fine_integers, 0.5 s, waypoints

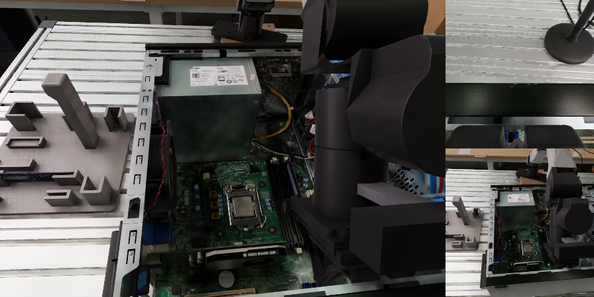R 567 216 85, 64 27 -72, 40 -91 2, 0. Camera 669 120 388, -59 -15 -79, -31 95 5
56691,21557,8507,-27236,-5857,-11139,0

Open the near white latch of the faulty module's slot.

54483,20849,6241,-27885,-5872,-9623,0
